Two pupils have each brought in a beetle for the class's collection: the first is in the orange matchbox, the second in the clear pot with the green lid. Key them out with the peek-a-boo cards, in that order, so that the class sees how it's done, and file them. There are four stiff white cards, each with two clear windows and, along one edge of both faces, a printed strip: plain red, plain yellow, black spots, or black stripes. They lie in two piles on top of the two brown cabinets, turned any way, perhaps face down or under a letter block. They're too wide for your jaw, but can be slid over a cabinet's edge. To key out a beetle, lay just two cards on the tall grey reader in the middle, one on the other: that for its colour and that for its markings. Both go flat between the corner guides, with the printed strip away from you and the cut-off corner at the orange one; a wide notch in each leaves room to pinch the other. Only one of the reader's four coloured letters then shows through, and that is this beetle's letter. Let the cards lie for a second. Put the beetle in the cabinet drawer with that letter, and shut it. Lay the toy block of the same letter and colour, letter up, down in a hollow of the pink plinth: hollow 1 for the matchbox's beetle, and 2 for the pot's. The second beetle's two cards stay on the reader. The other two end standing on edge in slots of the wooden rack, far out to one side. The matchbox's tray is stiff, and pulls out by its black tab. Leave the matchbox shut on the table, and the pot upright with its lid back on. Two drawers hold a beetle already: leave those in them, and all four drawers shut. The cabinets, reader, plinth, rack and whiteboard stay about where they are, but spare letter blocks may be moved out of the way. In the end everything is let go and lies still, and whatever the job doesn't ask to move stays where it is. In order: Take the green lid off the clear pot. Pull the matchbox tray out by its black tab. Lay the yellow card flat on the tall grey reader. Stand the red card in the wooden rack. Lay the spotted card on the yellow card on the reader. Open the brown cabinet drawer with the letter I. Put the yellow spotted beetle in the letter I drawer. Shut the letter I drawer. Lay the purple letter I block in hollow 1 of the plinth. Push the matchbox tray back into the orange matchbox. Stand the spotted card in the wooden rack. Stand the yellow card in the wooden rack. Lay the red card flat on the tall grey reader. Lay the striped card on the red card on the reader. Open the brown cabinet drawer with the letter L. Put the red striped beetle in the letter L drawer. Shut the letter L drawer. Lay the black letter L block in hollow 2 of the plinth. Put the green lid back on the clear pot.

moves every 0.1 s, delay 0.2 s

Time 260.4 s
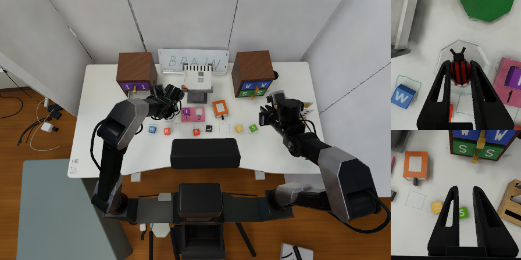C572 R569690337484564575598500521020 L466726355487587548596500527025

L468483507507507500490
L467489506507507500490
L464493506507509500490
L463494505506507500490
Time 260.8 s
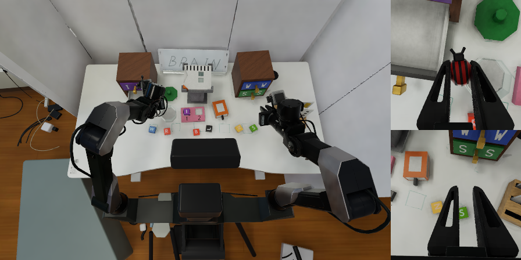C572 R569690337484564575598500521020 L454718358493581559599500512025

L470507508504504500490
L478519511503503501490
L486520506
L493524504
